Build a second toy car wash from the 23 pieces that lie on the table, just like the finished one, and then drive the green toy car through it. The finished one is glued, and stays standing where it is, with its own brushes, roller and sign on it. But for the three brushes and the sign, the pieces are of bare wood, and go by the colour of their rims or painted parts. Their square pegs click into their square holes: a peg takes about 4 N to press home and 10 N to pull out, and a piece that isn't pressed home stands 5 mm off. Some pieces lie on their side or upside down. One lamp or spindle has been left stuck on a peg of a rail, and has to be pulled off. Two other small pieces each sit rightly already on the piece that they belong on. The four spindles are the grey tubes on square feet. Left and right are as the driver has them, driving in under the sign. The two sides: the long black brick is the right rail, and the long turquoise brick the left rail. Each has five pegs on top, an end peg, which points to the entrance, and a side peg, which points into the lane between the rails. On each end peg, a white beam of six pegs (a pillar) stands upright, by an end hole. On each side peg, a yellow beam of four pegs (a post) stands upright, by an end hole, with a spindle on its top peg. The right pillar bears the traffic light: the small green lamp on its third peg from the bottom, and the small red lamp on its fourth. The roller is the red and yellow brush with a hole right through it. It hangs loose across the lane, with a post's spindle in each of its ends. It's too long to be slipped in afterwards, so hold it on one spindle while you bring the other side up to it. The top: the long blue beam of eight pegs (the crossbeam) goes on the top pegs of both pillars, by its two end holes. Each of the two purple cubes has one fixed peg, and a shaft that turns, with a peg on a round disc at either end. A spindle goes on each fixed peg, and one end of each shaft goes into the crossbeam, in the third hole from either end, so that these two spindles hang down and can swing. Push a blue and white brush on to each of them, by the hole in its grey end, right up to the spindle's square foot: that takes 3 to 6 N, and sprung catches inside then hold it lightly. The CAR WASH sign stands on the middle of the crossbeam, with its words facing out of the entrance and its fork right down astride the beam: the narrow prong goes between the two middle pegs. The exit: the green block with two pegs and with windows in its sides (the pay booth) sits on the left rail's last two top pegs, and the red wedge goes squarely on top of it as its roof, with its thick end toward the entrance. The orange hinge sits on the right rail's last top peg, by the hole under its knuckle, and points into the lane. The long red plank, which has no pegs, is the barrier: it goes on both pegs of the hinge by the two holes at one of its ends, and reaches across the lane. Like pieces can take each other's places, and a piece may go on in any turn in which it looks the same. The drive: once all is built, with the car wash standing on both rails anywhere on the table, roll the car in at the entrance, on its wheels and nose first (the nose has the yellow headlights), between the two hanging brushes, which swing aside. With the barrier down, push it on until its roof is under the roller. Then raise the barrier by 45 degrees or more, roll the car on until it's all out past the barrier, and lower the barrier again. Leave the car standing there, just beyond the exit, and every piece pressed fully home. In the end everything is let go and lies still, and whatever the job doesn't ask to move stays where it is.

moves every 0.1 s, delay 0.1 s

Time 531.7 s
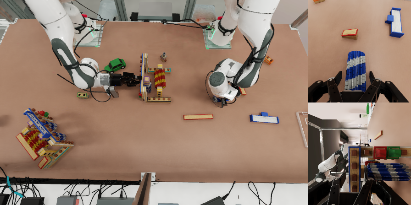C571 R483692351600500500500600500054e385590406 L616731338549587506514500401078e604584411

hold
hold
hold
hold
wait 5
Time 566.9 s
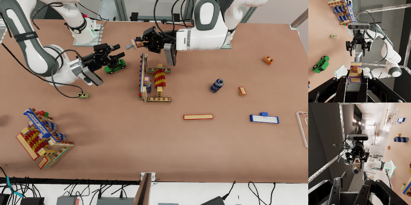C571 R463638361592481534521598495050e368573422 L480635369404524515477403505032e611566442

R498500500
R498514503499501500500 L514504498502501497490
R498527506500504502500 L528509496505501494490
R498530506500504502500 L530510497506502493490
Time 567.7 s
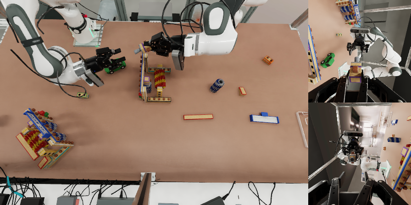C571 R462652364595486528516599496058e368574420 L492639366406529519470405498032e613566442

R508533510501509503500 L538517503508501487490
R510535510501510503500 L540519504508501486490
R511542512502511504500 L546521503510501484490
R509533511502509503500 L538517503508500487490
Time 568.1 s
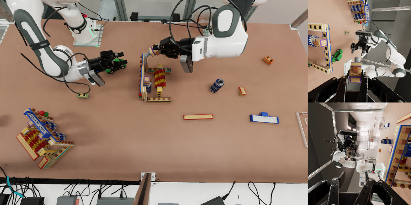C571 R463662366597489521512599496058e368575420 L503643364410537523460409492032e615565443

R508536512502509503500 L539517502508500486490
R508538511502509504500 L541519503508500485490
R508543512502510505500 L546521503509500484490
R507534510501508504500 L537516503507500487490
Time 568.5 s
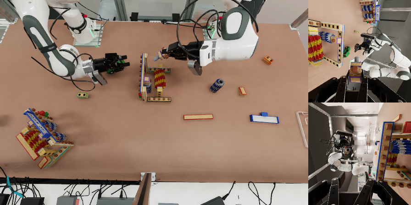C571 R465672369599493514508600498058e369576418 L514648363415545526450414485032e616565443

R507535511501508503500 L539517502507499486490
R507536511501509503500 L541518503508499485490
R508541512501510504500 L546521502509499483490
R507533511501508503500 L537516503507499486490
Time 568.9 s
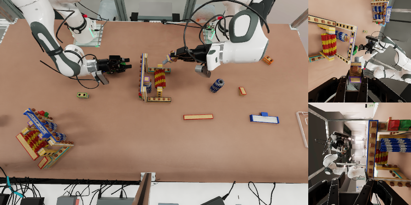C571 R467682372600496507504600498058e371578415 L524652362420552529442421480032e618565443

R509527510501507503500 L538516501506499486490
R512522507501507503500 L540517502507499485490
R514521507501507504500 L546519501508499483490
R512516507501505503500 L536514501506498487490
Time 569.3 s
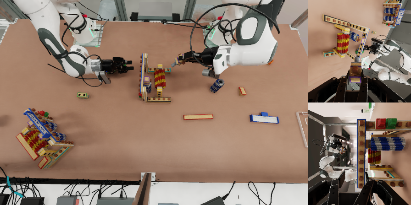C571 R469689373600498501502600500058e372581412 L536657362426559533433430475032e619565443

R512511507500503502500 L537514499506498486490
R513507505 L539516499506498485490
R515505502 L545519499507498483490
R513504502 L535514498506498486490
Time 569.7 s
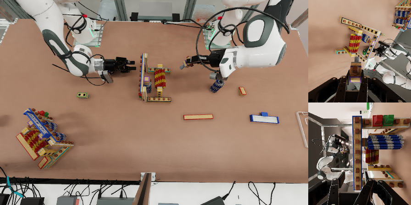C571 R472691375600499500501600501058e374581411 L547661362432565535426439470032e620565442

R510504501 L537514497506498486490
R507505500 L539516497506498485490
R504505499 L544518496507498483490
R504505499 L534514496505498487490
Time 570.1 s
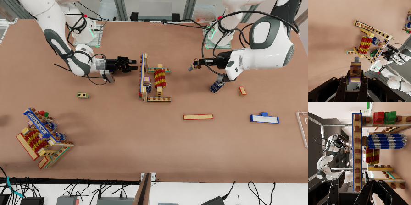C571 R474691375600499500501600500058e375582411 L558666362440571537420450466032e621565442

R503504500 L535514494505498487490
R503503500 L538517494506498485490
L544520494507498483490
L534516493506498486490
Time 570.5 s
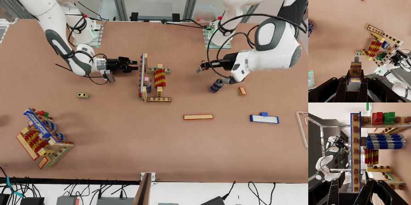C571 R475692375600500498500600500058e375582411 L569670361447576538416461462032e622565441

L535516492505498487490
L538517492505497485490
L544519492506497483490
L534515493505497486490
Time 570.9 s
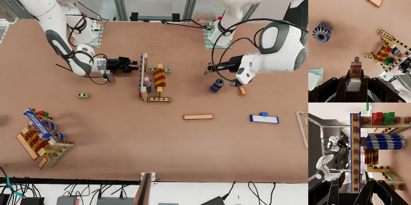C571 R475692375600500498500600500058e375582411 L581674361456580540413474458032e624566439

L535515493504497486490
L538516493504497485490
L541517493504497484490
L533514492503498487490
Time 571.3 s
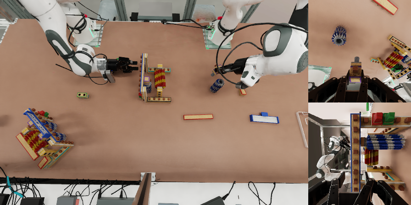C571 R475692375600500498500600500058e375582411 L590678361464583542412484456032e624566438

L529513492503498488490
L525513492503498489490
L523512491502498489490
L521511491502498490490
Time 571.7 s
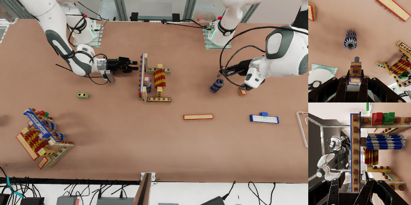C571 R475692375600500498500600500058e375582411 L597681361469585543412492453032e625566437

L517509491501499492490
L513510491501499493490
L509512491500499494490
L508514491500499494490
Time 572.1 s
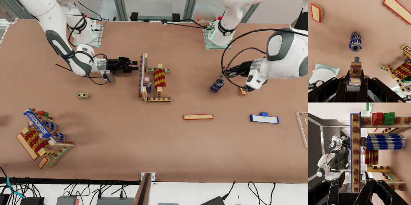C571 R475692375600500498500600500058e375582411 L600682361472585544412495452032e626567435

L507515491500499494490
L507517491500500494490
L506514491499500494490
L505512490499500495490
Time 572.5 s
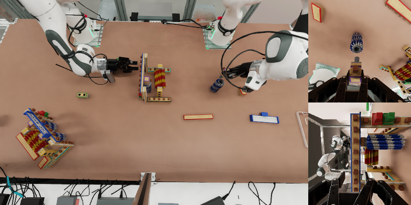C571 R475692375600500498500600500058e375582411 L601685361472585545412497452032e626567434

L505509490499500495490
L505507491498500495490
L505507490498500495490
L505507490498500495490
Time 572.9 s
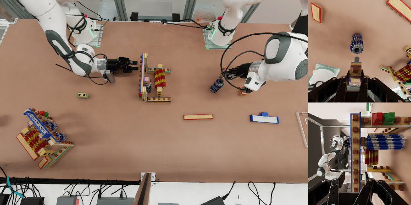C571 R475692375600500498500600500058e375582411 L602685360473585545412497452032e626568433

L503506492499500496490
L500504495
L498502497
L498501498
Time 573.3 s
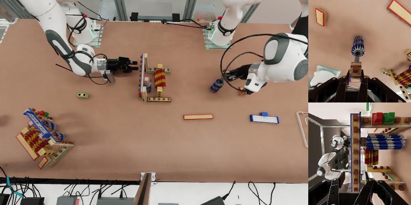C571 R475692375600500498500600500058e375582411 L602687359476587544412500452032e626568432

hold
hold
hold
hold
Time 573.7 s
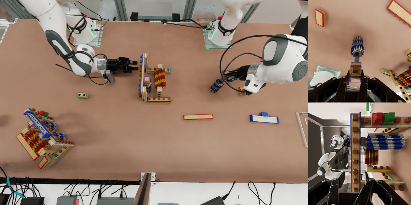C571 R475692375600500498500600500058e375582411 L602687358476587544412500452032e626568431

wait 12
L502501497
L504503492501500501490
L504503492
L503504492
L501504494
L500505496
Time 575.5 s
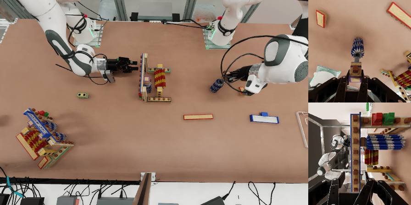C571 R475692375600500498500600500058e375582411 L603687357476587544413500451032e627568431

L500504496
L500504497
L500504496
L500504496
L500504497
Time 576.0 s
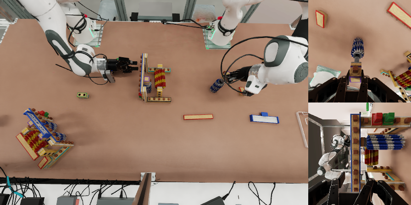C571 R475692375600500498500600500058e375582411 L603688357476586544413500451032e627569430

L500504498
L500503499
hold
hold
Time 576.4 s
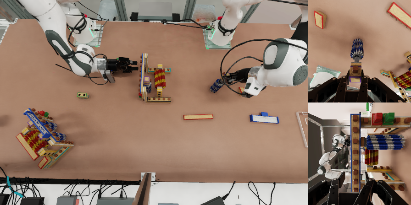C571 R475692375600500498500600500058e375582411 L603689356475586545413500452032e627570428

L500499501
hold
L500500502
hold
